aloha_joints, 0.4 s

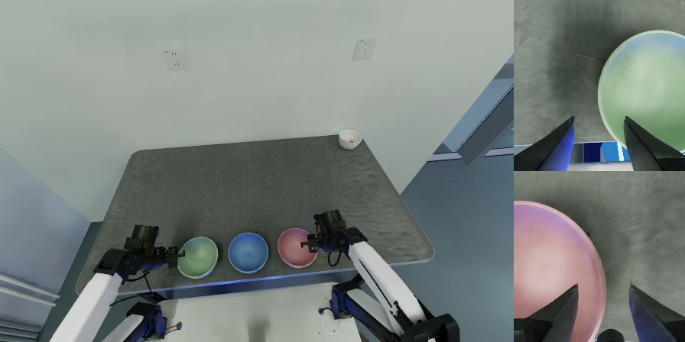R joints 9 50 32 -49 -4 11, 195 -263 75, 33 12 -94, 0 -99 -12, 39. L joints -14 46 42 -64 2 -15, 173 255 128, 34 -12 -93, 1 -99 13, 39. Camera -120 -28 864, 66 -4 -75, -9 -100 -2
[-0.241, 0.801, 0.737, -1.109, 0.032, -0.267, 0.46, 0.149, 0.879, 0.564, -0.849, -0.064, 0.185, 0.46]

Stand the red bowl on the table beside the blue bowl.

[-0.241, 0.801, 0.737, -1.109, 0.032, -0.267, 0.47, 0.121, 0.786, 0.744, -1.128, -0.073, 0.154, 0.47]
